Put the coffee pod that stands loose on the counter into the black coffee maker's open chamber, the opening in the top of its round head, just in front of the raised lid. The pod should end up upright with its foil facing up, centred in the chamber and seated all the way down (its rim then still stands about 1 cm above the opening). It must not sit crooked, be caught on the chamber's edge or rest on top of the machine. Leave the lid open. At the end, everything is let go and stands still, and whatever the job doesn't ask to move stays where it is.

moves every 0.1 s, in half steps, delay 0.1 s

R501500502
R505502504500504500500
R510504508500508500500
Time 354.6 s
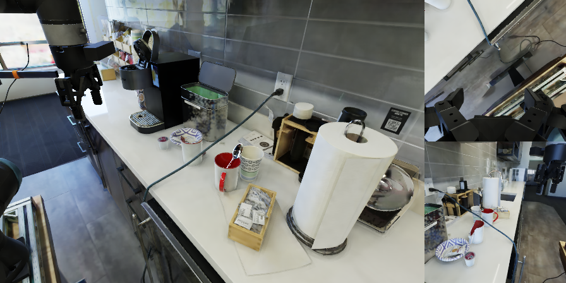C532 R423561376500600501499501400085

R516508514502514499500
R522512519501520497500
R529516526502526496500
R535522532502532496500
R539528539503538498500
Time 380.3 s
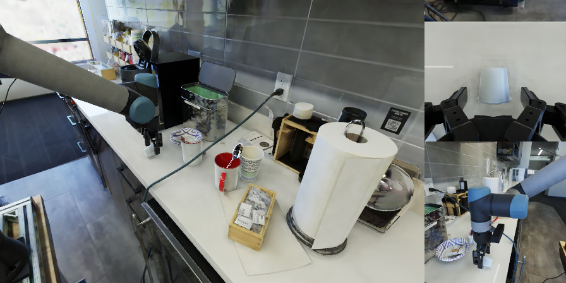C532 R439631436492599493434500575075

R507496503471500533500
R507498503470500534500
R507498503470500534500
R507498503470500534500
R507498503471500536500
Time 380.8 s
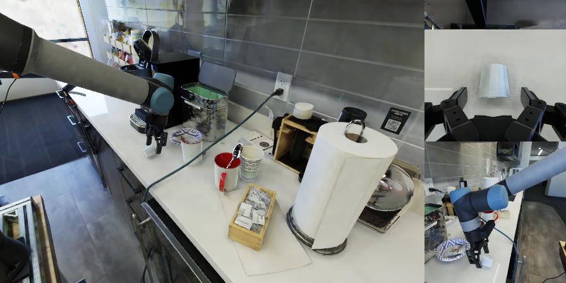C532 R439631436474594478434500575075

R506498501471500536500
R506498501473500532500
R506498501475500531500
R506498501481500522500
R506498501488500515500
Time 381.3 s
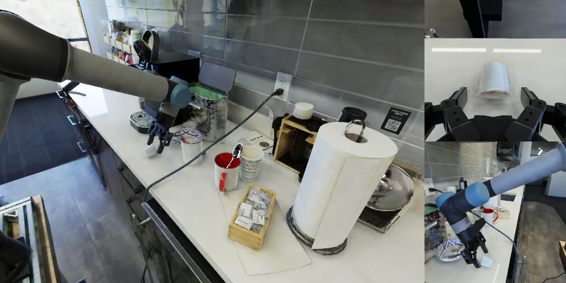C532 R440631437459584464434500575075

R504500500493500507500
R504500500
R504500500
R504500500
hold
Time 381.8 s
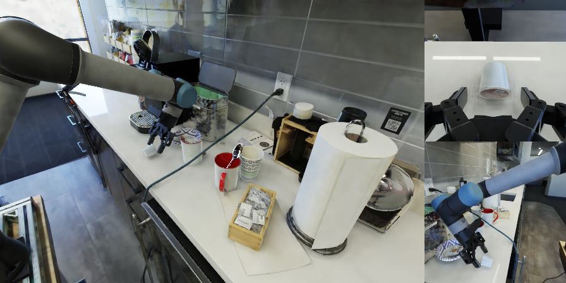C532 R440631437456582462434500575075

hold
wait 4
R497504499
R493508497500502500500
R493510497500502500493
R492512495501502502493
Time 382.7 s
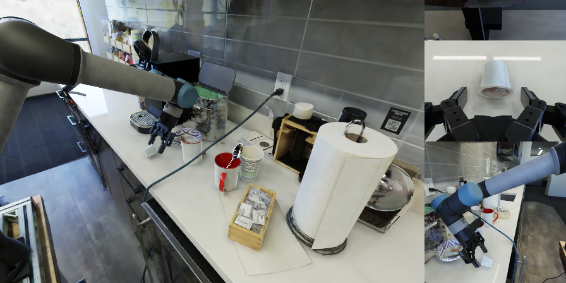C532 R440632437457582462434500576075

R493508497501502502490
R493506497
R496504498500502500460
R496502498500500500460
R496500498500500500460
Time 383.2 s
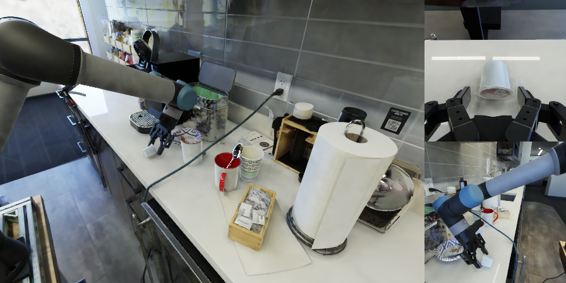C532 R440633436456582463435500576065

R496500498500500500460
R497498499500500500460
R497498499500500500460
R497498499500500500460
R498498501500500500460
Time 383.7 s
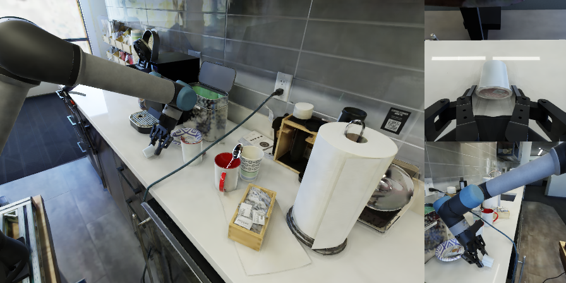C532 R440633436456582462435500576046

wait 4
R500484500
R501470502
R500442504510496493490
R500418507517494486490
R496388517531490478490
R492364524540486469490
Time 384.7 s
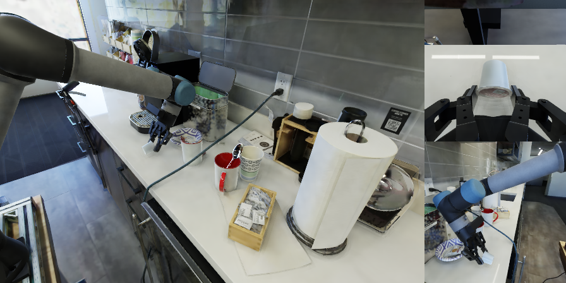C532 R440625437459584466434499575046

R487350535547484465490
R482342545550484463490
R477340556552482462490
R473340565552482462490
R467344574553482461490
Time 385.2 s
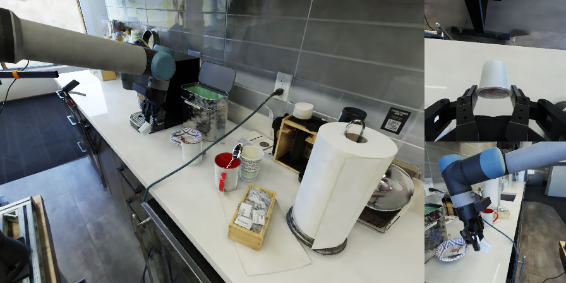C532 R437602443478597486428494569046

R463346583553482461490
R459352591553482461490
R456356598553482461490
R452362603553482461490
R451364608553482461490
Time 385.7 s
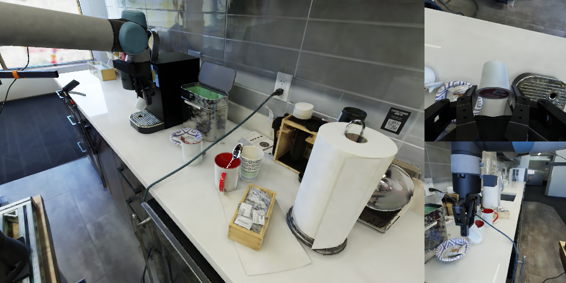C532 R432580456499599512420491560046

R449370612553482461490
R446374616550482460490
R442378621550482460490
R442382623550482460490
R440386627553482461490
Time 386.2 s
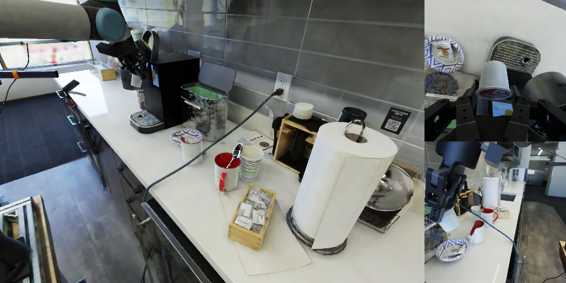C532 R424560474516591539414494550046

R439388630553482461490
R441398622547484465490
R445410614541486471490
R455430596527492480490
R463446579516494487490
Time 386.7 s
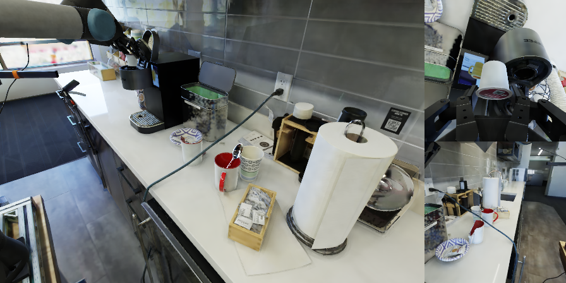C532 R415544492527574562409499542046

R475466554508498495490
R487482535
R494492520
R499500513
R500502507
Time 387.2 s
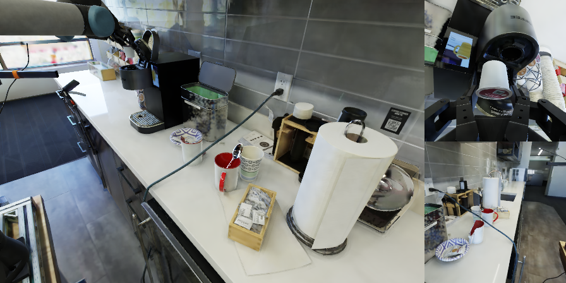C532 R412540498528571565409499541046

R502504506
R500504504
R500504504
hold
hold
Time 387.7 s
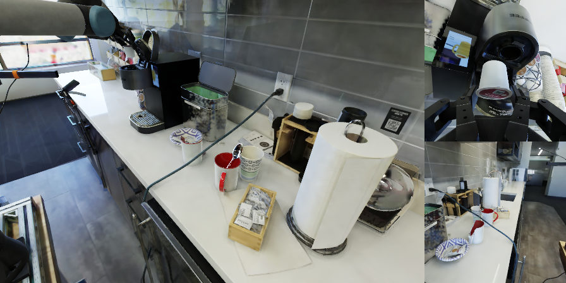C532 R412540499528571564409499541046

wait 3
R495500508
R490502518
R487506528
R482508535
R482514538
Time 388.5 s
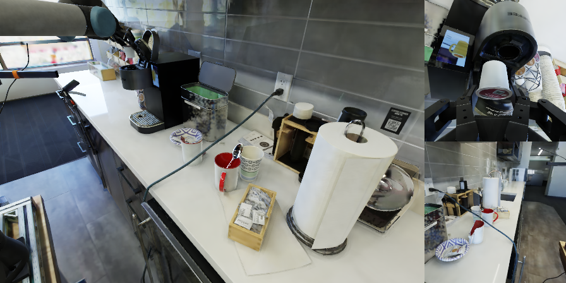C532 R411541501528571564409499541046

R483516540
R483522537
R484528534
R487534528
R491536523
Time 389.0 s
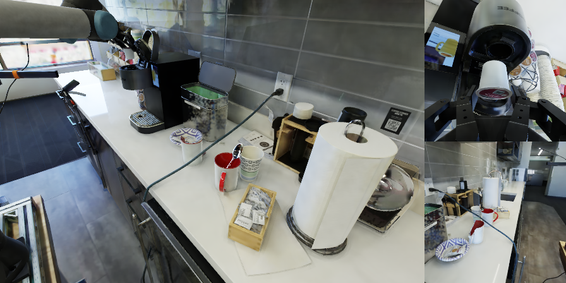C532 R409544506528571564409499541046

R494530516
R497532509
R497534507
R498534504
R498534501
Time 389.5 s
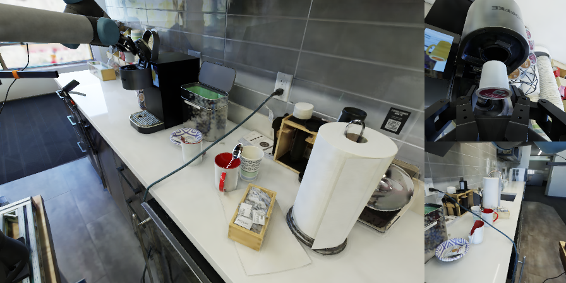C532 R408548509528571565409499541046

R500532500
R500532500
R500530500
R500528500
R499526498
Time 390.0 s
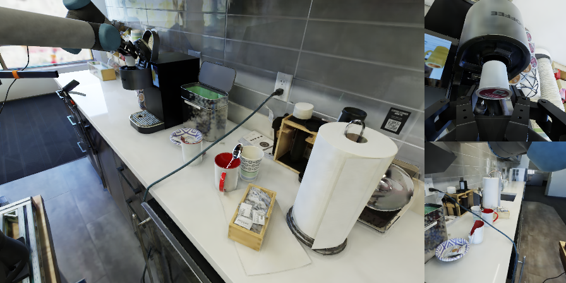C532 R408552509528571565409499541046

R499524498
R499522498
R499522498
R500520500
R500518500
